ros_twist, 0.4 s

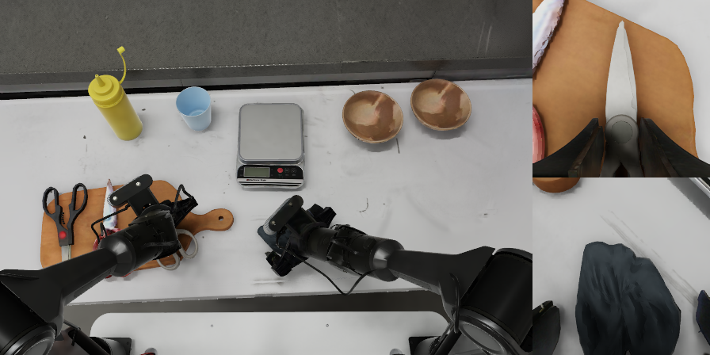R 227 -37 16, 33 39 -86, 75 -66 -1, 98. L 261 223 40, 41 26 -88, 53 -85 0, 25. Camera -3 -4 863, 39 1 -92, -1 -100 -1

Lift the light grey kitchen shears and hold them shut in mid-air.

right_twist: {linear: {x: 0.001, y: -0.002, z: 0.000}, angular: {x: 0.23, y: -0.27, z: -0.01}}
right_gripper: {position: 0.099}
left_twist: {linear: {x: 0.005, y: -0.044, z: 0.100}, angular: {x: -0.04, y: 0.05, z: -0.57}}
left_gripper: {position: 0.000}
